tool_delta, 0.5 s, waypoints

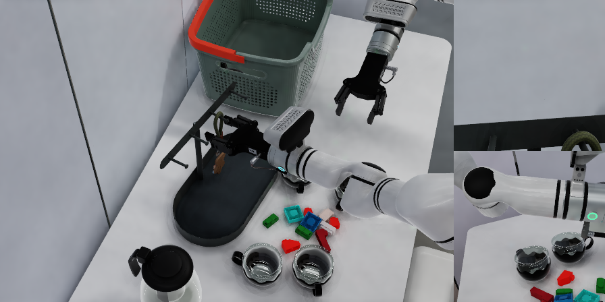R 258 899 848, -41 38 -83, -86 15 49, 58. L -12 913 815, -75 24 61, 63 0 78, 45. Camera 1060, 0 77 64, 100 0 0

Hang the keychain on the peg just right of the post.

R500500500 L497498457500500500501
